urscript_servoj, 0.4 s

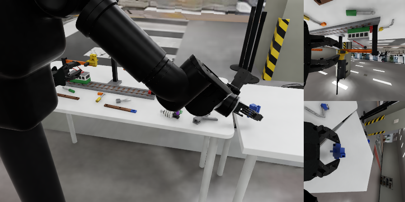R joints 3 -50 5 -64 -71 3 -31, 440 -751 49, 51 -70 -50, -80 -60 0, 68. L joints 2 32 -44 -101 119 -25 -14, 520 112 148, 96 -29 -1, 1 -1 100, 21. Camera -420 -484 559, 84 19 -50, 22 -98 1
servoj([0.0539, -0.8706, 0.0790, -1.1130, -1.2396, 0.0516, -0.5388]) # right
rq_move(50) # right
servoj([0.0415, 0.5532, -0.7661, -1.7697, 2.0802, -0.4421, -0.2447]) # left
rq_move(191) # left

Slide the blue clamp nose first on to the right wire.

servoj([0.0776, -0.8845, 0.0637, -1.1479, -1.2525, 0.0616, -0.5536]) # right
rq_move(173) # right
rq_move(190) # left
